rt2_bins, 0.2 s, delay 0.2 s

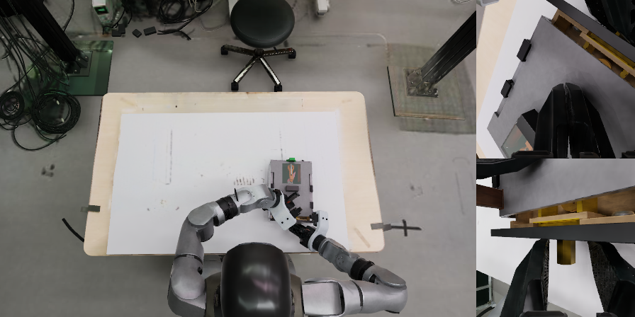R 186 -143 48, 52 57 -63, -5 -72 -69, 29. L 241 -143 81, -2 -64 -77, -46 69 -57, 0. Camera 65 38 1115, 31 -1 -95, -1 -100 1

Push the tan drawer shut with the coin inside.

0 121 129 126 128 129 128 162 128 128 128 127 128 127 255
